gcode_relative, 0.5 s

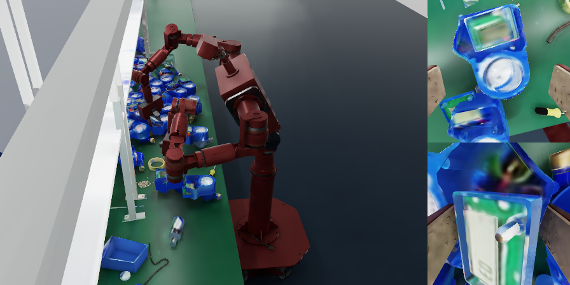R 583 -288 112, -12 -10 -99, 75 65 -16, 55. L 490 196 210, 13 -4 -99, -26 -97 1, 74. Base. Head 0 65. Camera 417 1684 1301, -7 -82 -56, -100 9 0

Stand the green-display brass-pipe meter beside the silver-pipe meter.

T1 G91 G1 X-7.9 Y-1.4 Z11.6 A0.0 B0.0 C0.2 S14.3
